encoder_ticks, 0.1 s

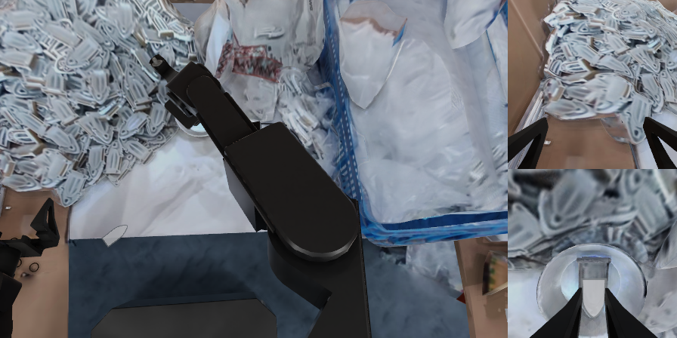R joints -72 10 94 -36 -72 12 57, 644 -117 59, 26 4 -97, 66 -74 15, 23. L joints -4 -5 0 104 4 1 -31, 451 220 71, 94 -2 -35, -2 -100 -1, 99. Camera 326 -181 685, 27 -7 -96, -8 -100 5
1224,2158,3122,1640,1227,2179,2693,23,2008,1991,2051,3232,2099,2056,1695,99

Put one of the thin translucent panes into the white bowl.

1231,2151,3099,1656,1249,2184,2697,19,2008,1991,2051,3232,2099,2056,1695,100
